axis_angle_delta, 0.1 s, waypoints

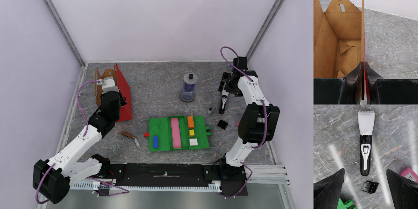R 403 -362 128, 43 -15 -89, -32 -95 1, 74. L 334 220 232, 96 11 -27, 15 -98 13, 2. Camera -153 -5 970, 50 4 -87, 2 -100 -4

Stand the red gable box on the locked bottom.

right position: -0.1 0.0 0.1; rotation: 0.26 -0.50 0.83 0.5; gripper: 7.5
left position: 0.2 -0.5 -1.1; rotation: 0.86 0.28 0.42 7.1; gripper: 0.0
